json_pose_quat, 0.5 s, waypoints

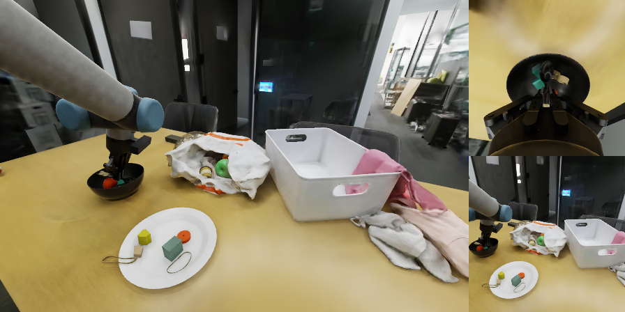R 560 296 67, -11 31 -94, -94 -34 -1, 9. Camera 199 -287 407, 83 33 -44, 37 -93 -1
{"arm": {"position": [0.560, 0.296, 0.067], "rotation": [0.097, -0.808, 0.565, 0.135], "gripper": 0.009}}

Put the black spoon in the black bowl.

{"arm": {"position": [0.558, 0.297, 0.063], "rotation": [0.096, -0.809, 0.564, 0.136], "gripper": 0.000}}
